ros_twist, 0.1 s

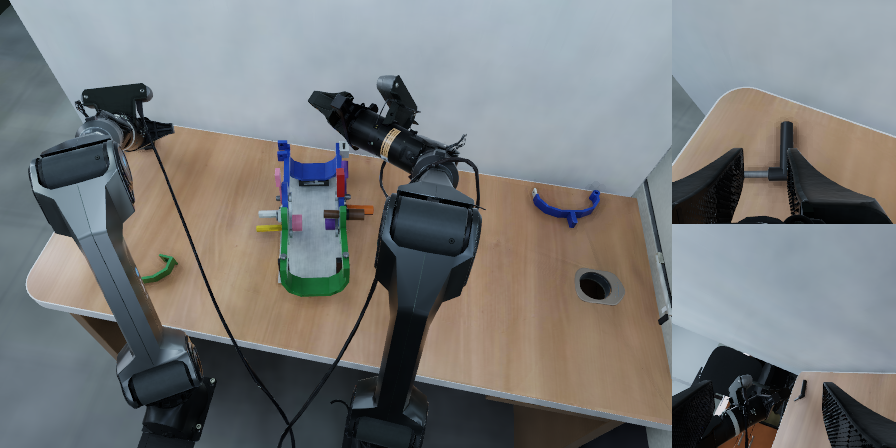R 454 20 214, 52 85 -12, 35 -33 -88, 70. L 471 417 60, 66 28 -69, 38 -92 0, 29. Camera -178 -117 807, 56 11 -82, 20 -98 1

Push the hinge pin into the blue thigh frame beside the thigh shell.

right_twist: {linear: {x: 0.000, y: 0.000, z: 0.000}, angular: {x: 0.00, y: 0.00, z: 0.00}}
right_gripper: {position: 0.071}
left_twist: {linear: {x: 0.021, y: 0.001, z: -0.015}, angular: {x: -0.05, y: 0.01, z: -0.02}}
left_gripper: {position: 0.029}
